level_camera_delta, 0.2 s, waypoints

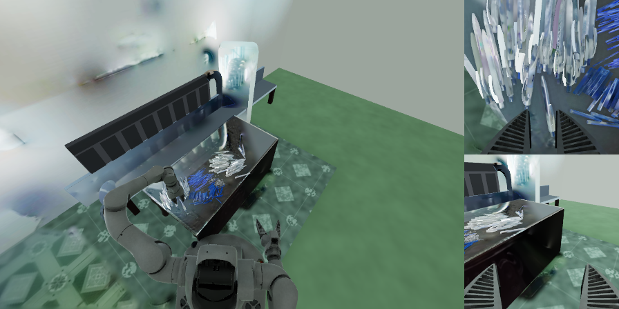R 242 1151 443, 4 38 93, 100 -1 -4, 119. L -341 1246 618, 1 100 0, 91 -1 41, 36. Camera 1316, 2 76 64, 100 -2 0

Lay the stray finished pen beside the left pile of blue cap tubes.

L499509499500500500501
